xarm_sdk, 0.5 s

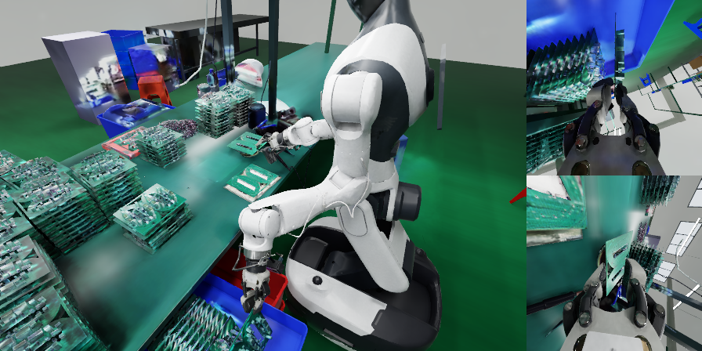R 406 16 93, 85 15 -50, 50 6 86, 33. L 65 603 -20, -27 54 -80, -94 2 33, 4. Camera -118 861 703, 40 -67 -62, -86 -51 0
right.set_servo_cartesian([405.9, 15.9, 92.5, 120.1, -1.4, 99.1])
right.set_gripper_position(231)
left.set_servo_cartesian([64.7, 602.6, -20.0, 157.4, 30.4, -103.2])
left.set_gripper_position(26)

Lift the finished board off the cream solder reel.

right.set_servo_cartesian([402.8, 22.6, 87.2, 120.3, -0.2, 99.7])
right.set_gripper_position(226)
left.set_servo_cartesian([64.2, 601.3, -31.2, 157.6, 29.9, -102.6])
left.set_gripper_position(0)
